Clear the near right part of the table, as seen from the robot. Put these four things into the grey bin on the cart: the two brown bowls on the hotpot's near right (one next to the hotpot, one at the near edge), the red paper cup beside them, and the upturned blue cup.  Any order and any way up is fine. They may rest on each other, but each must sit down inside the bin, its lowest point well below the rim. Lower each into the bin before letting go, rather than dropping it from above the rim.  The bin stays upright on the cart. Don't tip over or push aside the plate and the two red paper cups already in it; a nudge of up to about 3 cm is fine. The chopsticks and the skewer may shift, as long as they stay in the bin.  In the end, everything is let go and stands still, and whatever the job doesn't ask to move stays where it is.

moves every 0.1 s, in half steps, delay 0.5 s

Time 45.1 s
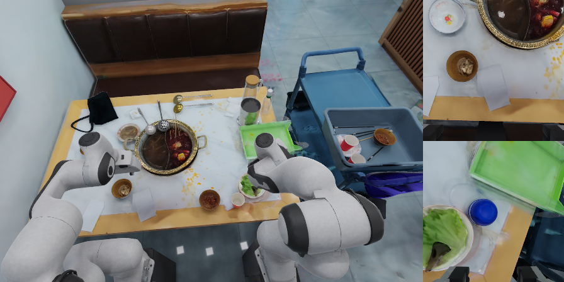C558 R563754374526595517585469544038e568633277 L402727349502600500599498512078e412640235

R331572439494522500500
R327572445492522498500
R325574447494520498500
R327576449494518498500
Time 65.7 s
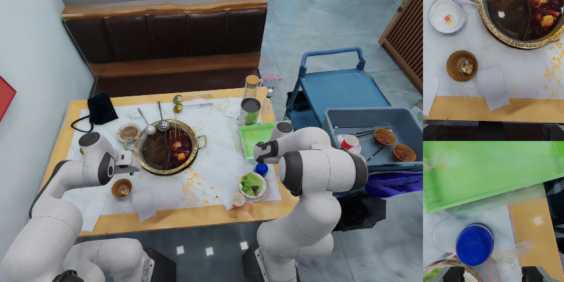C558 R576775394502600503599499488046e575639314 L402727349502600500599498512078e412640235

R491510489
R491510487
R491510487
R493510488
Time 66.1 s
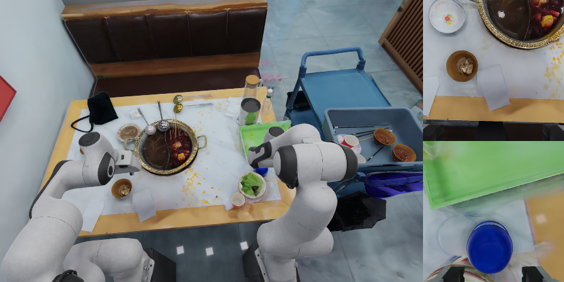C558 R572780394501600503599499488046e573641320 L402727349502600500599498512078e412640235

R497508488
R500504492
R504500494
R504498496
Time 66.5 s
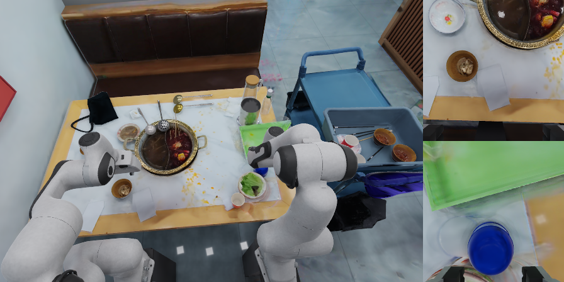C558 R571780394501600502599499488046e573642320 L402727349502600500599498512078e412640235

R504498498
hold
hold
R498496500
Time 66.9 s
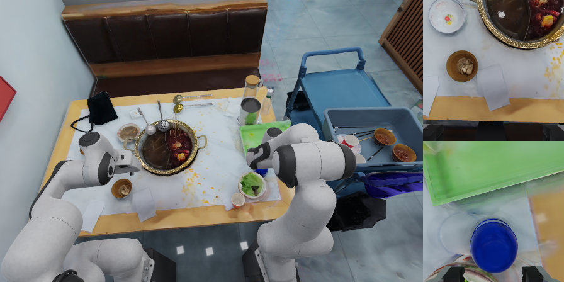C558 R571781393501600502599499488046e573642321 L402727349502600500599498512078e412640235

R498496500
hold
hold
R502496500
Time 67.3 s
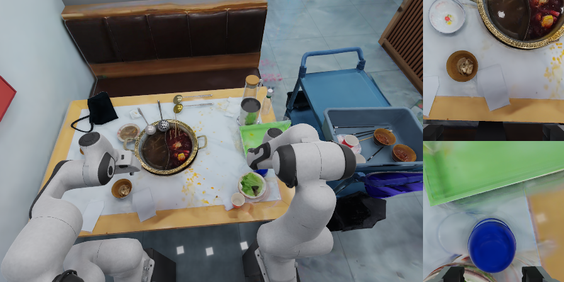C558 R571781393501600502599499488046e573642321 L402727349502600500599498512078e412640235

R502496500
R502496500
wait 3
R500518498500498502532
R498540496500498502532
R498572496500498502519
R498604498
R498612500
R500608504
R499580510
R501552518
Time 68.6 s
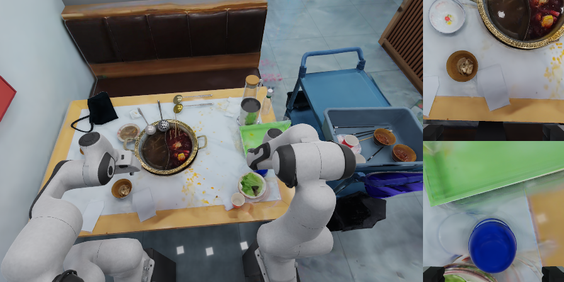C558 R571784392501600503599500487078e573644324 L402727349502600500599498512078e412640235

R501530520
R501520520
R501516516
R499518514
